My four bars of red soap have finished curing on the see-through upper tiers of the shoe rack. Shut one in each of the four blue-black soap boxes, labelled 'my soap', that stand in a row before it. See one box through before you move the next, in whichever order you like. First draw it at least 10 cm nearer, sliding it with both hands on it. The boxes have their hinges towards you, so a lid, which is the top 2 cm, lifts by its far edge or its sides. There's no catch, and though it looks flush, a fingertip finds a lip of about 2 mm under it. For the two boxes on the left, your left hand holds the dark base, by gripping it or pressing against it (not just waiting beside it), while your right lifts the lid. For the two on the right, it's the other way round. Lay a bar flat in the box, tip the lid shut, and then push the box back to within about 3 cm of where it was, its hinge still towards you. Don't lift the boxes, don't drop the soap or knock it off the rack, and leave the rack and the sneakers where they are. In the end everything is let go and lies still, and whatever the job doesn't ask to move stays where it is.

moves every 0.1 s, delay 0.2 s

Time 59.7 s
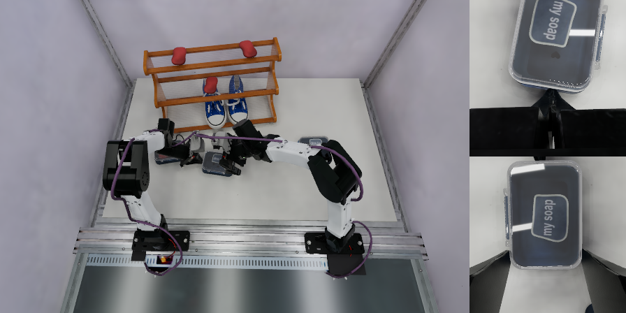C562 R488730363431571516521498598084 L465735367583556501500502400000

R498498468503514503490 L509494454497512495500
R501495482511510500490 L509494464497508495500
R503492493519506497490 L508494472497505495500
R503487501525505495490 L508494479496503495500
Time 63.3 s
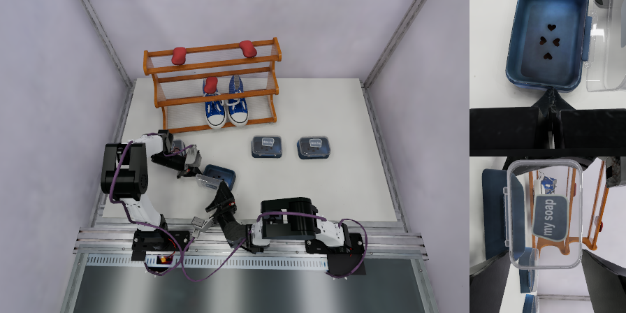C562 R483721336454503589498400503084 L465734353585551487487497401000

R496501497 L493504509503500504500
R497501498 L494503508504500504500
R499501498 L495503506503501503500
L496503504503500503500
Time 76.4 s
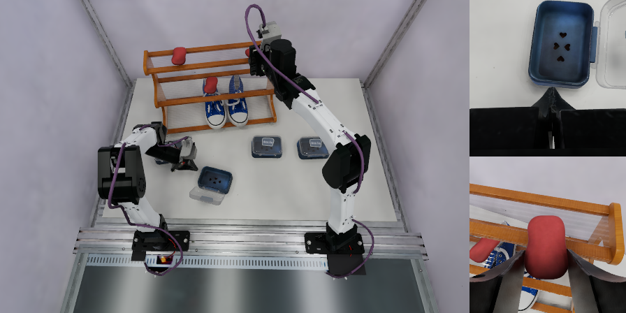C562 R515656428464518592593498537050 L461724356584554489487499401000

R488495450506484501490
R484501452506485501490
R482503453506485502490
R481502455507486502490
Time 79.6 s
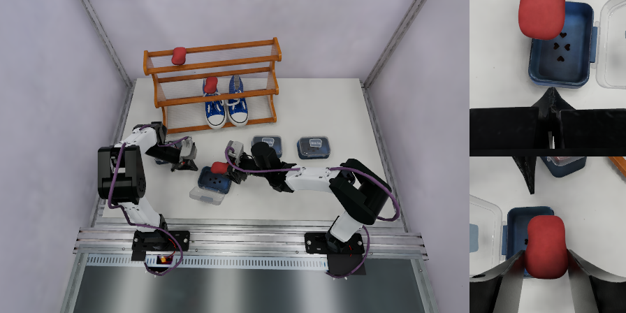C562 R486717353412538530533499595050 L461724356584554489487499401000

R494507485500496502490
R494507485499496502490
R495506485499497502490
R496504487499497502490
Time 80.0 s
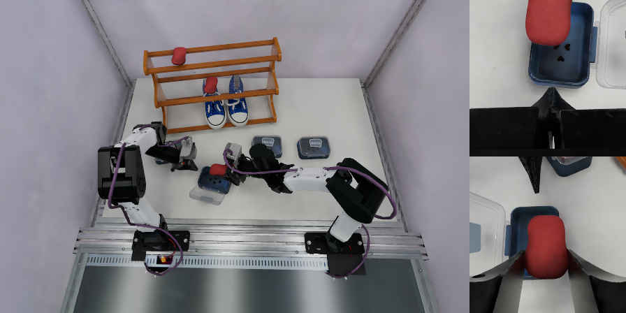C562 R484719352412538529531499595050 L461724356584554489487499401000

R497502488500498502490
R498501490
R499500491
R499501492
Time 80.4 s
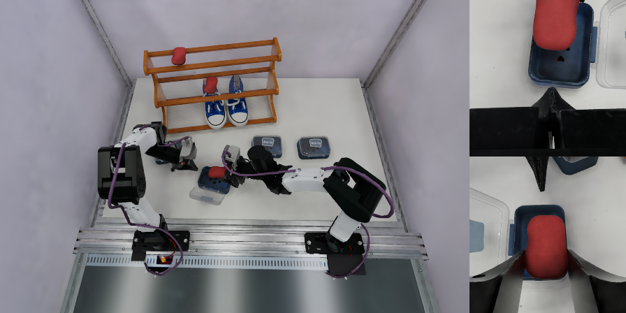C562 R484720350412539527529500596050 L461724356584554489487499401000

R500501492
R500500493
R499498496
R499496499
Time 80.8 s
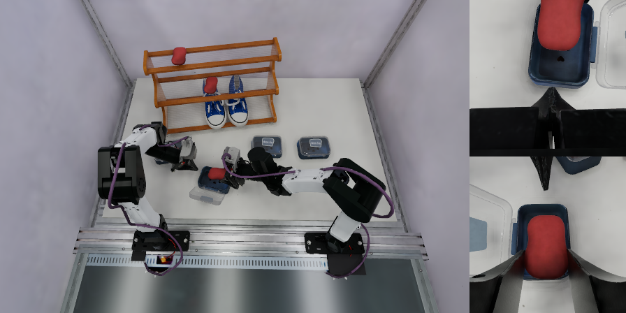C562 R484721348411538526529500596050 L461724356584554489487499401000

R499496501
R500497500
hold
hold
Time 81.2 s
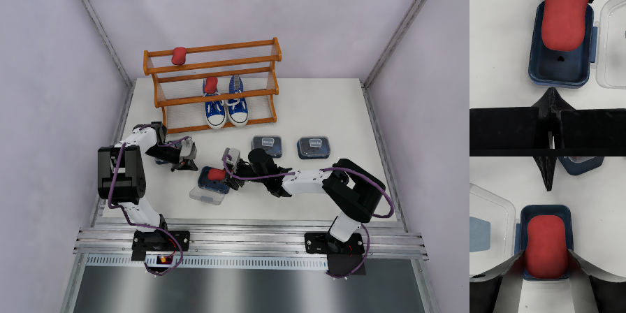C562 R483720348411537526529500596050 L461724356584554489487499401000

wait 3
R491497507502501502490
R482495513503502505490
R476502516503503505490
R472510518503504505490
R475517515502503502490
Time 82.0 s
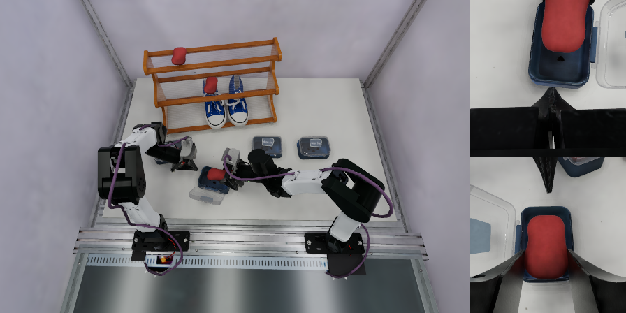C562 R481721349410535527529500596050 L461724356584554489487499401000

R479519511501502501490
R485509510501501502514
R488500510502501503507
R490493510502501503506
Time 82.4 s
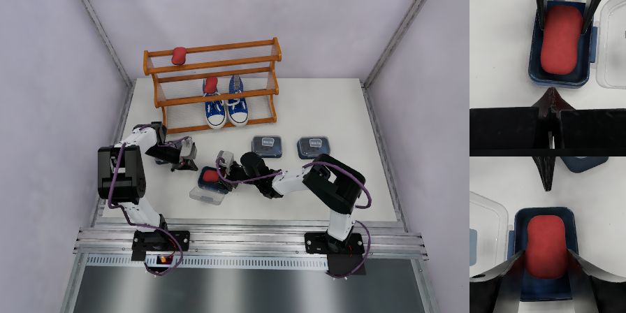C562 R477730350412538528530501595050 L461724356584554489487499401000

R491493509502501503500
R493497507
R494500506
R495502506
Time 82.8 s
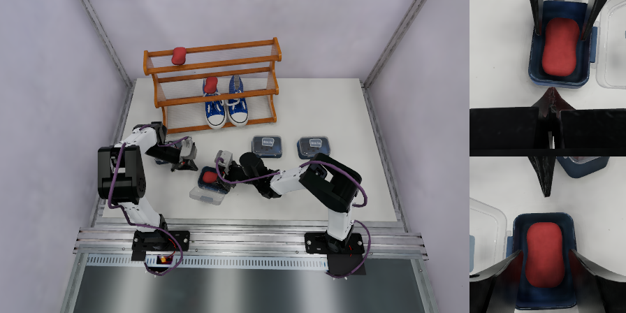C562 R476727351410534528530500595057 L461724356584554489487499401000

R502495501498501497500
R509486496497500495500
R520485491499500492506
R528483487502500491506
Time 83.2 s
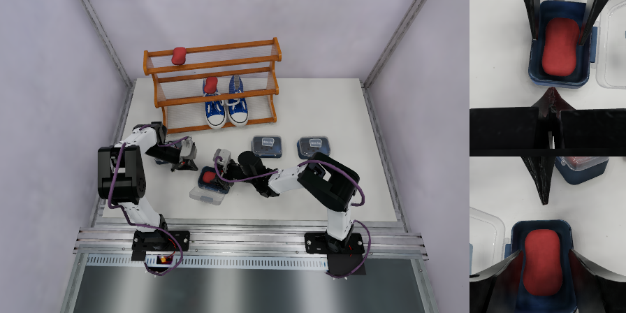C562 R475728352411535528530500595057 L461724356584554489487499401000

R535483485507501492537
R543493481510501489533
R549505475511501486523
R549508473513501484500 L500499500
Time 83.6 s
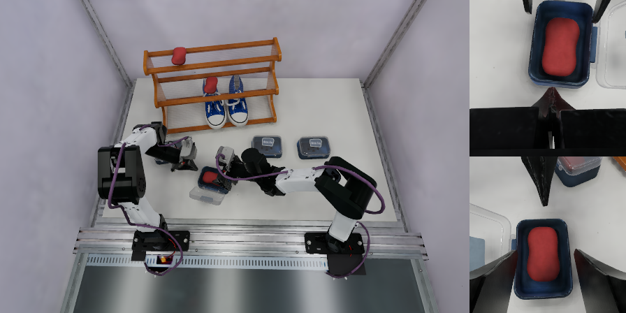C562 R481719349412536531532495595093 L461724356584554489487499401000

R539503473518504487500 L497504502498492502500
R529498475523507490500 L494510504497485505500
R514506473523507489500 L490511505496478507500
R505513473523508489500 L487506510499474509500
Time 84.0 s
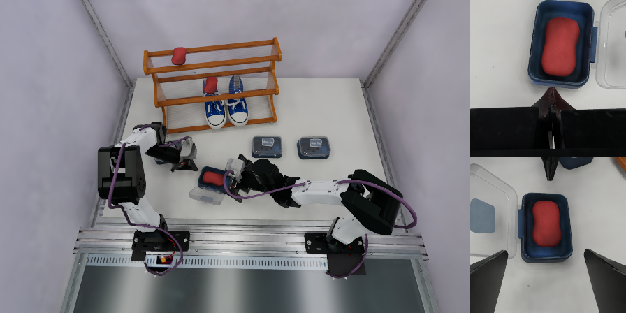C562 R490717340416539537531479593094 L461726355584554490491495401000

R491507482518505493500 L485501514501471510500
R482503489514502496500 L485501513500470511500
R481504500508500495500 L486502510499470511500
R475499504505498496500 L486502509498470511500
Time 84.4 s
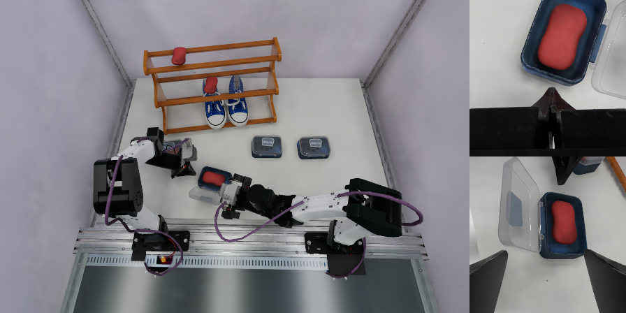C562 R486720329418538543529462588094 L458729353580560506515491402000

R480485505503496498500 L487501508498470510500
R490480504501495497500 L487500507498470510500
R502480508499494496500 L488499505498469510500
R507478512498495497500 L488498504498469510500
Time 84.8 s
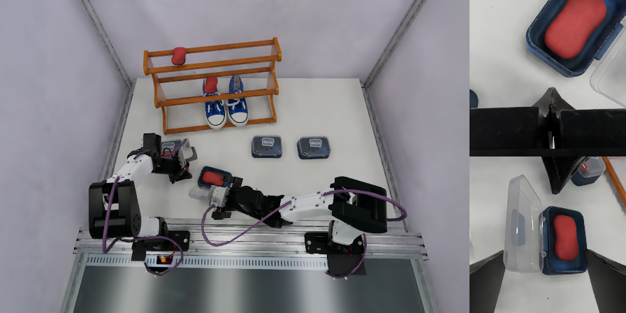C562 R478717331418537544528459587094 L454730351570568523542487410000

R510475520495496500500 L487497504499468511500
R511477522493495501500 L485496504499468511500
R511489526489495500500 L484498500497468511500
R512500528485494500500 L483499496496468511500
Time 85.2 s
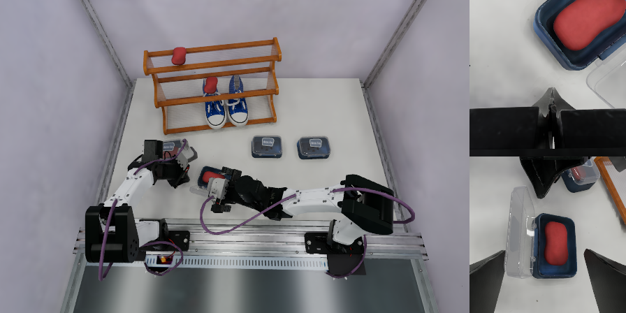C562 R479711337417538541526463589094 L452731348555576535564487425000

R512504531485495500500 L483499495496467511500
R512507533486495501500 L483499493497467511500
R512511530487496501500 L484493498499466511500
R513513527488496501500 L484488502501466510500
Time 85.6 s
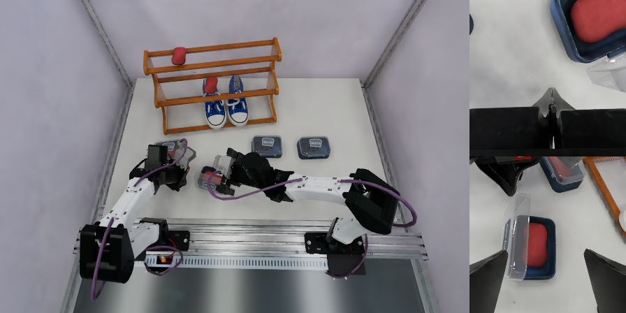C562 R482708350415539537528473592094 L449731345538583542582490444000

R522513510487497500500 L488486504502472509500
R528510497486497500500 L493483505503479507500
R524508488488497500500 L496482510506486505500
R526507479487497500500 L498480515508490503500
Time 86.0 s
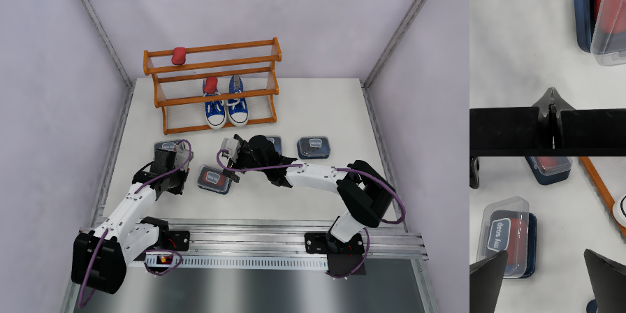C562 R487711359415540534529482594094 L446732340520589542593496464000

R527506476487497500500 L498482517509493501500
R528507475486497500500 L499482518510495501500
R527507478487497500500 L500482519510496500500
R525509481489498500500 L501482519510497500500
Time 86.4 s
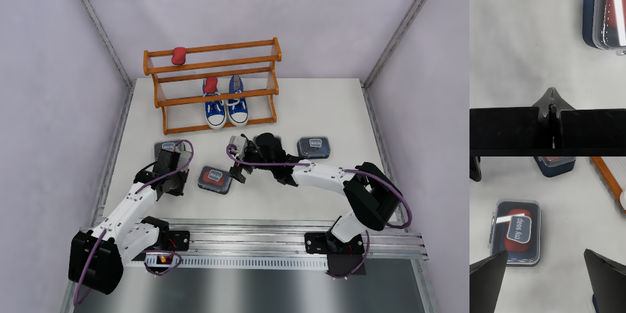C562 R492710356414541530528491595094 L446731339516590541595497469000

R522511483491498499500 L501483518509498500500
R521511484493498498500 L502488514507499500500
R519509486494498498500 L502494509505499500500
R519508487495499499500 L501499504
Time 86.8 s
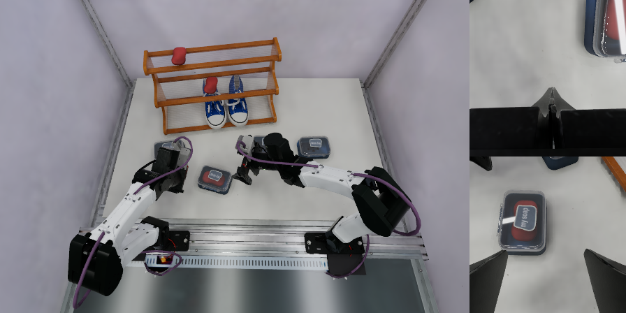C562 R497711354413541527528497596094 L445727343514587548596500472000

R519509487495499499500 L501500502
R517510488496499499500
R514508489496498499500 L500502499
R511506490497498499500 L500503498
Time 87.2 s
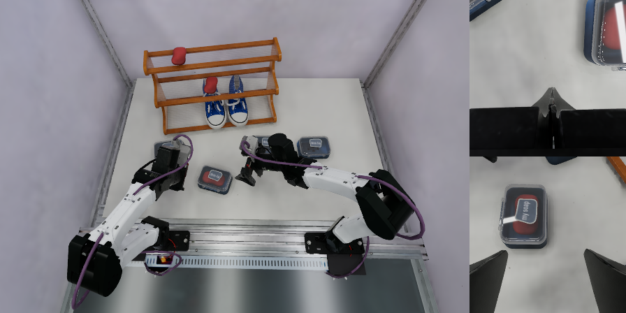C562 R500711353413542527529498596094 L446726344514585551596501473000

R509505490497498499500 L499503498
R509505490497498499500 L499503498
R509506490497498499500 L499503498
R509506490497499499500 L500503498
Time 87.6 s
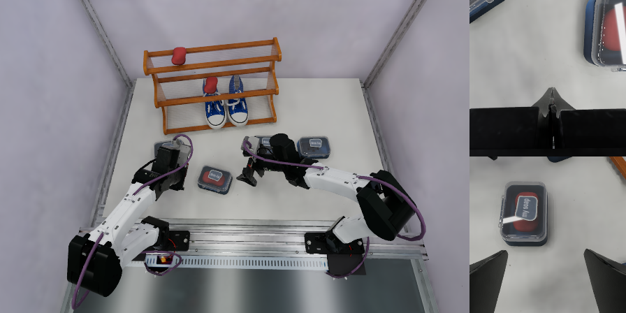C562 R500711353413542526529499596094 L446726344514585551596501473000

R508506491497499498500 L500503498
R505505493 L500503498
R503504497 L500503498
R502504499 L500503498
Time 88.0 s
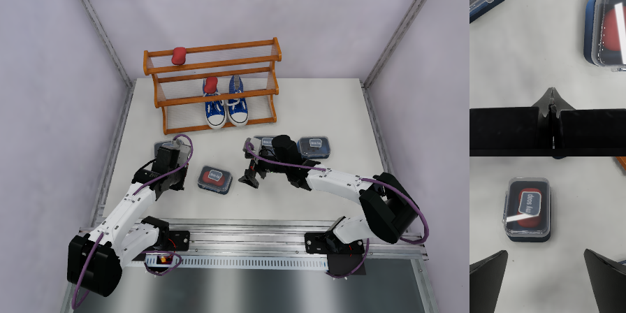C562 R502712351413542525527500596094 L446726344514585551596501473000

R501502500 L500503498
L500503498
L500503498
L500502498
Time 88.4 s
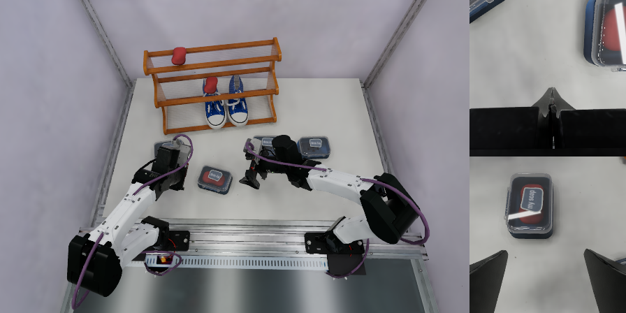C562 R503713351413544524527501596094 L446726344514585551596501473000

hold
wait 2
R509500500501499500500 L506505497499498501515
R518500500501497500500 L513510495499495501515
R529498502500498500500 L525511493500495501533
